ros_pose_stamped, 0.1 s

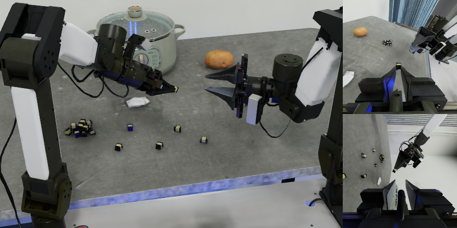R 276 -82 160, 40 92 1, -1 -1 100, 27. L 297 10 143, 16 -84 -52, -92 -31 22, 12. Camera -756 208 748, 83 -16 -53, -19 -98 0
right_pose: {position: {x: 0.2764, y: -0.0824, z: 0.1599}, orientation: {x: 0.141, y: 0.689, z: 0.695, w: 0.150}}
right_gripper: {position: 0.0268}
left_pose: {position: {x: 0.2969, y: 0.0099, z: 0.1425}, orientation: {x: 0.738, y: -0.464, z: 0.333, w: 0.360}}
left_gripper: {position: 0.0118}

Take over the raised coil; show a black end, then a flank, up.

right_pose: {position: {x: 0.2766, y: -0.0827, z: 0.1597}, orientation: {x: 0.141, y: 0.689, z: 0.695, w: 0.150}}
right_gripper: {position: 0.0273}
left_pose: {position: {x: 0.2976, y: 0.0048, z: 0.1561}, orientation: {x: 0.666, y: -0.471, z: 0.418, w: 0.401}}
left_gripper: {position: 0.0000}
